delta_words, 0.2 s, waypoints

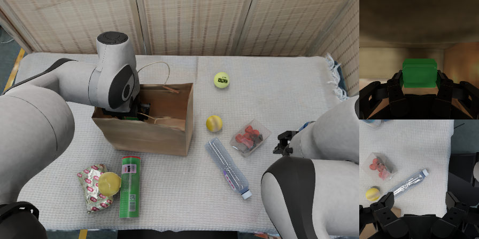R 247 596 119, -1 100 0, -4 0 -100, 85. L -156 759 317, -2 98 -22, -100 0 9, 52. Camera 906, 1 92 39, 100 -1 0

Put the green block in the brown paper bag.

L left 2 down 18 near 2 tipaway 1 close 40
